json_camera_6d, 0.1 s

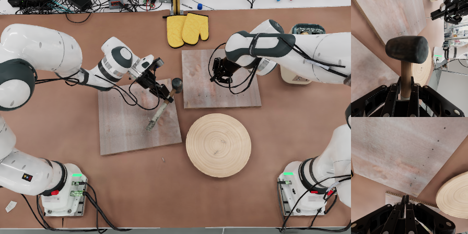R 173 -173 1009, -45 37 81, 41 89 -18, 6. L -29 -77 1005, 69 61 38, 46 2 -89, 26. Camera 1034, -3 -35 -93
{"right": {"position": [0.173, -0.173, 1.009], "rotation": [0.794, -0.254, 0.552, 0.409, 0.895, -0.178], "gripper": 0.006}, "left": {"position": [-0.029, -0.077, 1.005], "rotation": [0.555, -0.788, 0.266, 0.461, 0.025, -0.887], "gripper": 0.026}}

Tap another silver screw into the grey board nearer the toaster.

{"right": {"position": [0.166, -0.138, 1.054], "rotation": [0.849, -0.073, 0.523, 0.287, 0.895, -0.341], "gripper": 0.000}, "left": {"position": [-0.029, -0.077, 1.005], "rotation": [0.555, -0.788, 0.266, 0.461, 0.025, -0.887], "gripper": 0.000}}
